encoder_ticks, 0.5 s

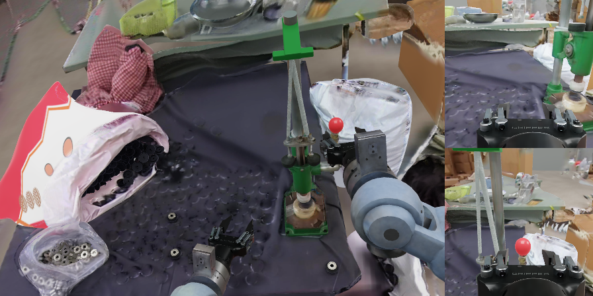R joints 7 63 -28 112 99 -32 79, 636 -14 385, 92 14 -37, 15 -99 0, 57. L joints 57 -49 -11 -109 -46 22 -18, 598 226 123, 92 -17 -35, -18 -98 0, 55. Camera 6 35 1012, 67 22 -71, 12 -98 -18
2122,2761,1725,3325,3172,1687,2941,57,2695,1491,1927,812,1528,2301,1839,55

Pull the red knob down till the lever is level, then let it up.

2170,2760,1651,3235,3148,1737,2848,14,2695,1491,1927,812,1528,2301,1839,56
